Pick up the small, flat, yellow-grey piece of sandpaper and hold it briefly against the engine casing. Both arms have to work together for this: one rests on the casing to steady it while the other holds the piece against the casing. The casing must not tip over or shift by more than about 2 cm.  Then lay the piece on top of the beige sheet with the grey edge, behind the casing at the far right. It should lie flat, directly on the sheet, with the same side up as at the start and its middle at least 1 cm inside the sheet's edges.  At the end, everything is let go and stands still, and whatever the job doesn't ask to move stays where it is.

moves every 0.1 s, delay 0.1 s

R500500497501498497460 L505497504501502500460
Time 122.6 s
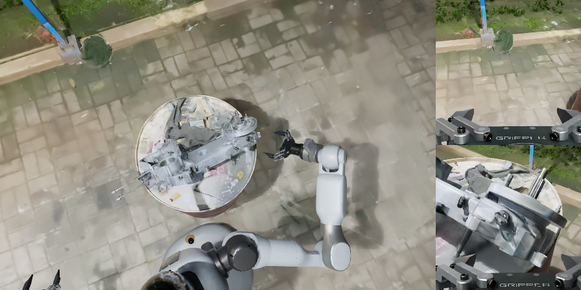C575 R553815341428558538547501588102e601785224 L330814208487557581599499517102e407782091

R501500494503496494460 L511494508501504500460
R501498486506491487460 L525486519503509501460e493479497
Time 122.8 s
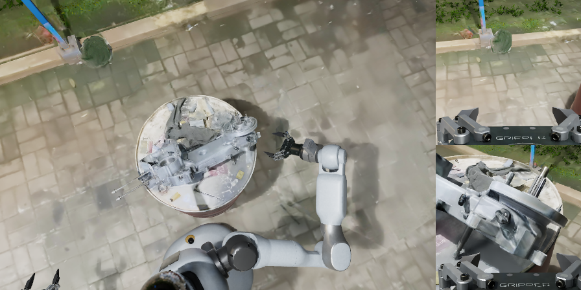C575 R553815340429559538545498589083e601784224 L331814209488557581599499516082e407781091

R502498479508487481470e505473487 L536479528505513501460e489473497
R501497475509483478482e505466486 L543479532505516501460
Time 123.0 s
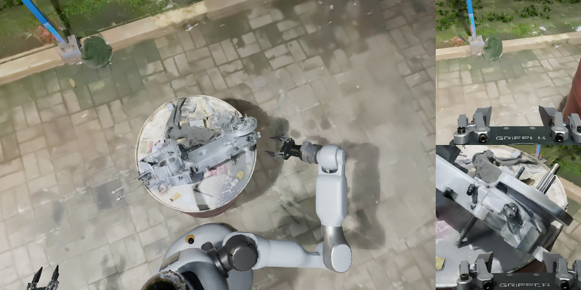C575 R554815337433565536538489592057e602782222 L337810213493554584600499508054e406778090

R502501472508481476491 L546476535507517501460
R496503473508480476500 L547473536509516502475
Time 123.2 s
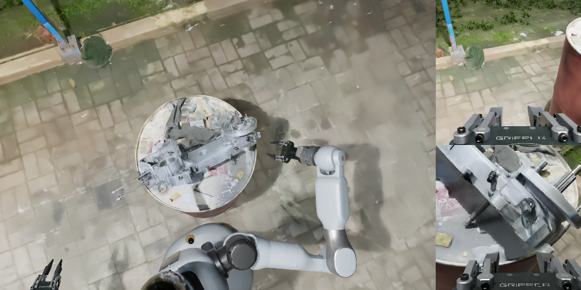C575 R554815332440574532523477595045e603776220 L345806220503551586600500497025e403776090

R491504474508479477500e501472489 L547473536509516502489e482494504
R482510476507477478500e502469492 L548474536510516502500e480493505
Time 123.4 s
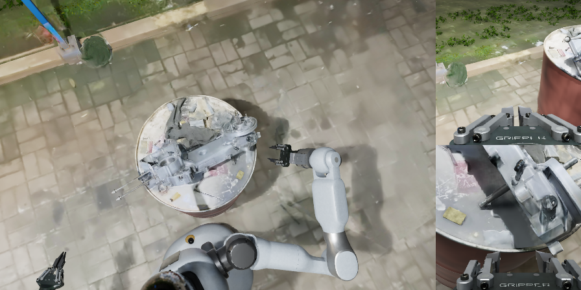C575 R554816327449581529504469595044e603772218 L354800227512545589599502486006e399776091

R479517476506478477500 L547476534511514503500
R471521477505477478500 L548475534512513502500
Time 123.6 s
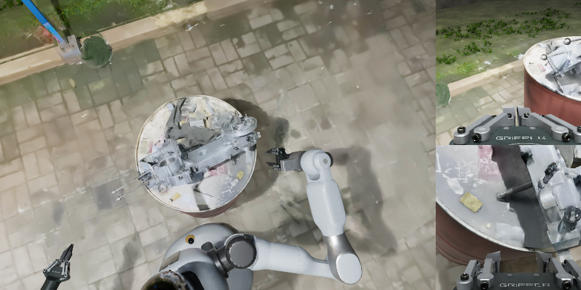C575 R551818323459587526484465592044e603766217 L363795235521538590597505476004e395775093

R466522479504476479500 L549475535512514502500
R465523480503475480500 L549474535514513503500
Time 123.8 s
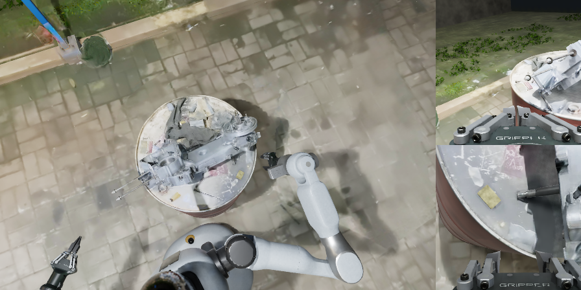C575 R546823319470592524464466587044e604764218 L373790242528531591594509467004e390777094

R466524479502474480500 L548474534515512502500
R467528479501475481500 L550477534513511503500
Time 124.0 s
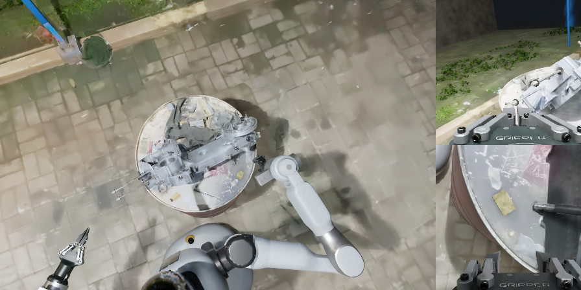C575 R540827315480596522445471578044e604762224 L382784249536522591591516461004e384778098

R467531480500476482500 L550479536512510504500
R473529482499480485500e497505546 L553488538506509508500
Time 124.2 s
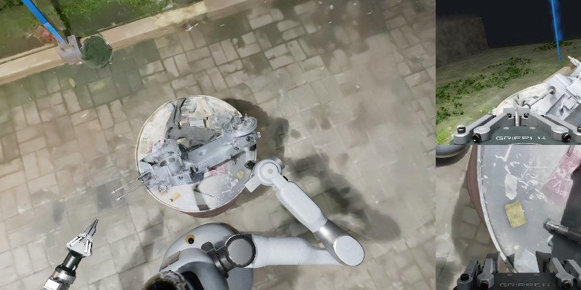C575 R534833312491597521429479567044e604760232 L391779257541514590587522457004e376778102

R478527485499484488500e496510542 L552499540499508512500
R484518491500490493500 L551508540492507515500
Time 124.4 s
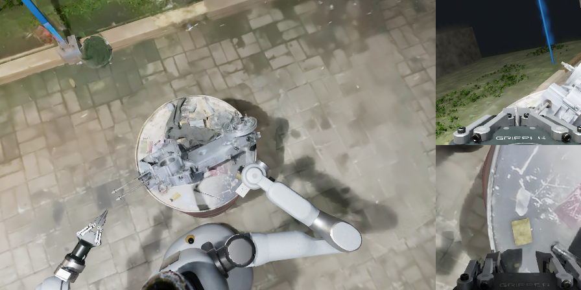C575 R529839309499598520419487557044e604761241 L400778266545514588583529453004e364774110

R489511493499493496500 L547515539488506517500
R496505497500497498500 L546516539487507518500
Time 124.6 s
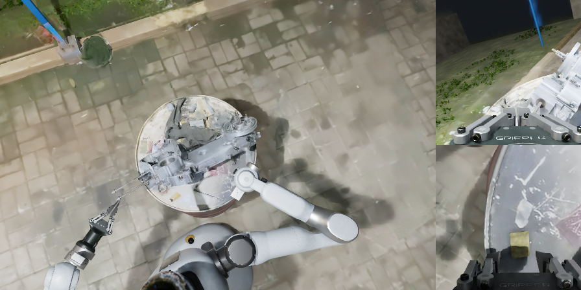C575 R526842307502598520415491552044e603762246 L410780274546526585578534447004e351767125

R498502498 L543517540486508518500
Re500507500 L539515540486508518500
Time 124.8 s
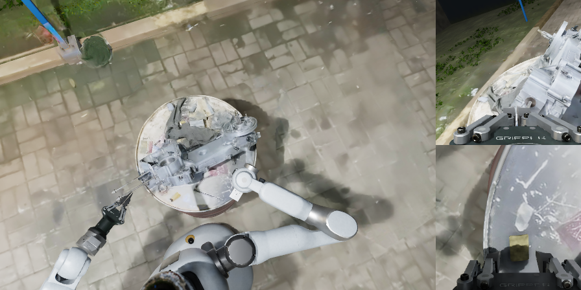C575 R526843307502598520414492550044e602762248 L420784282547541578570537439004e340756146

Re500508500 L537514541487507517500
L531511536489506513500e515440584
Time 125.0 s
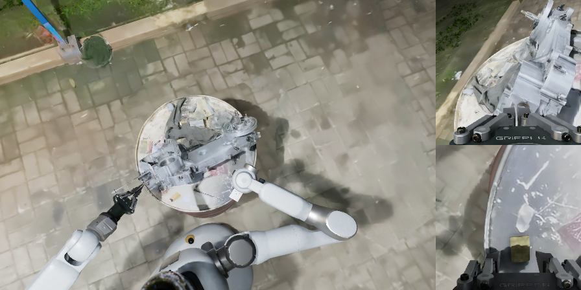C575 R526843307503598520414492550044e602762248 L426787288545552572563538433004e336747163

L523508530491505510500e525445563
L511505522494503508500
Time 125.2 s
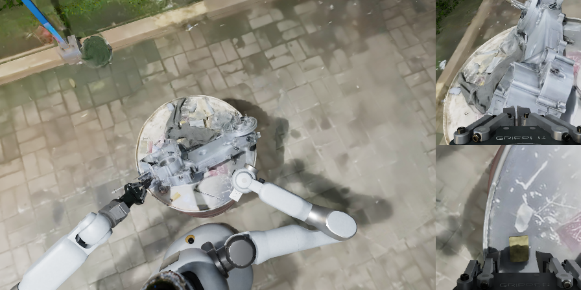C575 R526843307502598520414492550044e602763248 L435790296543564564554538425004e340733185

L506504514496501505500
L502502507
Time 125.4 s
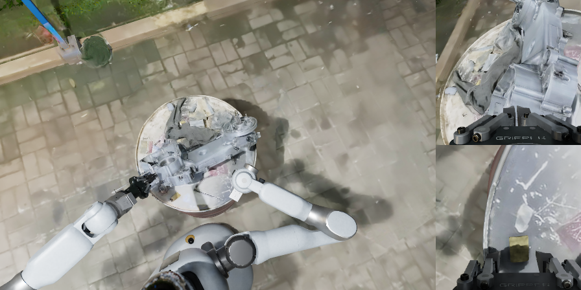C575 R526843307502598520414492550044e602763248 L437791300542568561551538423004e343727192

L501501502e506488501
Le504490497
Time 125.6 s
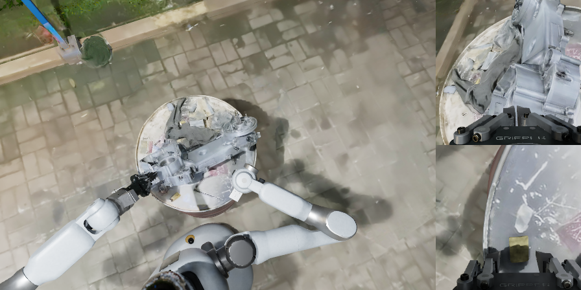C575 R526843307502598520414492550044e602763248 L438791301540570559550537422004e345725194

hold
hold
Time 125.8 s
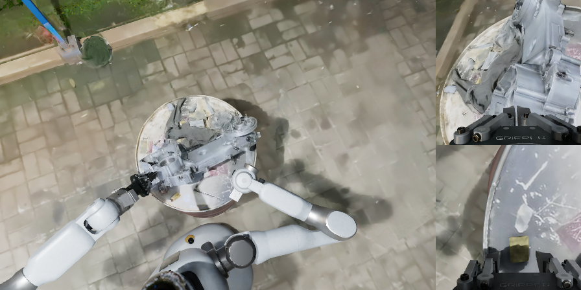C575 R526843307502598520414492550044e602763248 L438791301540570560550537422004e346723194

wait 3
R500502501500499498494
R500504502501498496494
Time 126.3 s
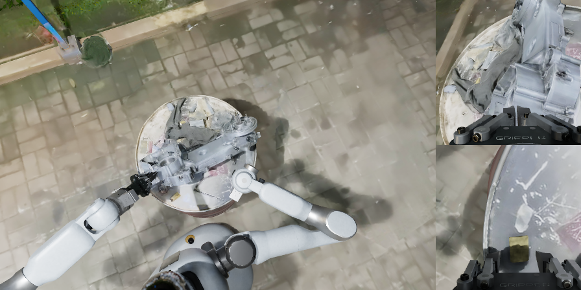C575 R526843307503598520414492550043e602763248 L438791301540570559550537422004e346723194

R499505502501498497500
R499506500500499497500
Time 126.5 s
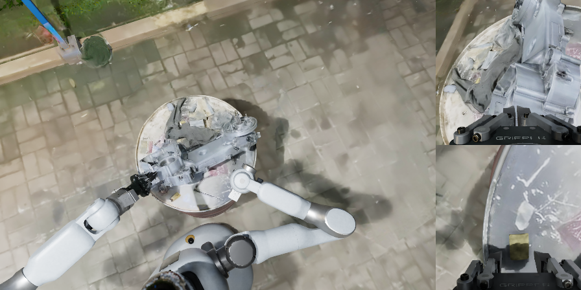C575 R526844308505598522413494549039e602763250 L438791301540570559550537422004e346723194

R499506501501499496500
R499505501501498496500
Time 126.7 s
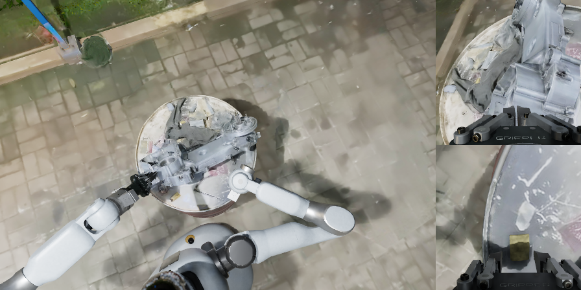C575 R526845308507597522413496548038e601763252 L438791301540570559550537422004e346723194

R499506500500498496500
R499506501500498496500
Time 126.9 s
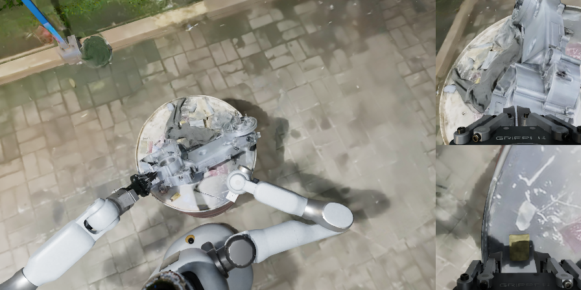C575 R526846308510597523412498547038e601763255 L438791301540570559550537422004e346723194

R499506501500498496500
R499506500
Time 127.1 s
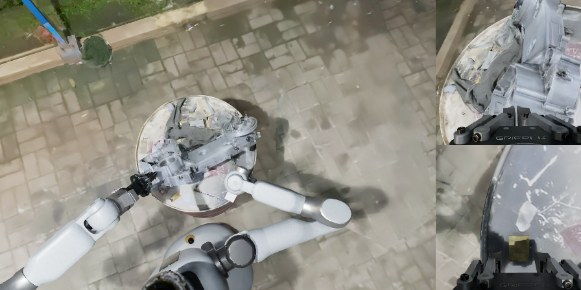C575 R526847309513596524411500546038e600762258 L438791301540570559550537422004e346723194

R499506499e499504502
R500505499e500505499
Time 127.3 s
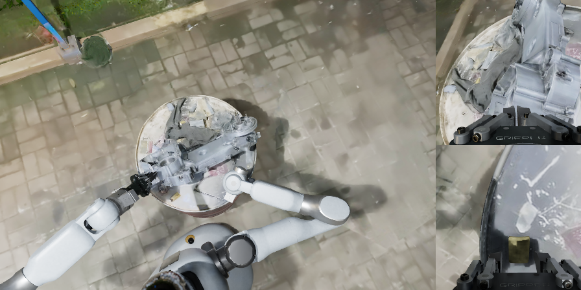C575 R526848308514596524411501545038e599763260 L438791301540570559550537422004e346723194

R499502501
R500502501
